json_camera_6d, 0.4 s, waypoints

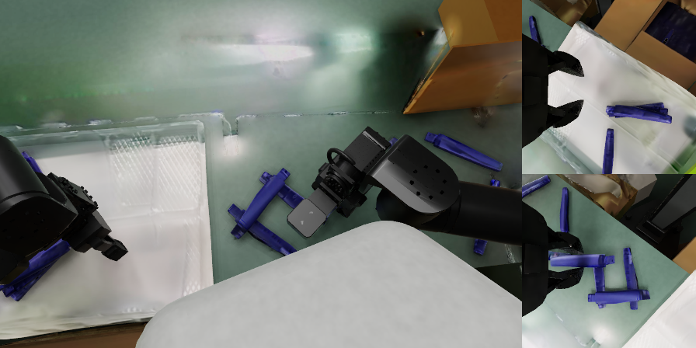R 141 55 825, 0 29 96, -72 -66 20, 34. L -289 119 786, 1 30 95, -66 -72 23, 58. Camera 869, 0 -30 -95
{"right": {"position": [0.141, 0.055, 0.825], "rotation": [-0.693, 0.689, -0.211, -0.721, -0.663, 0.204], "gripper": 0.034}, "left": {"position": [-0.289, 0.119, 0.786], "rotation": [-0.751, 0.632, -0.190, -0.660, -0.716, 0.228], "gripper": 0.058}}

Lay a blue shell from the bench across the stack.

{"right": {"position": [0.109, 0.080, 0.815], "rotation": [-0.652, 0.722, -0.231, -0.758, -0.623, 0.193], "gripper": 0.000}, "left": {"position": [-0.368, 0.140, 0.772], "rotation": [-0.783, 0.594, -0.185, -0.622, -0.746, 0.237], "gripper": 0.058}}
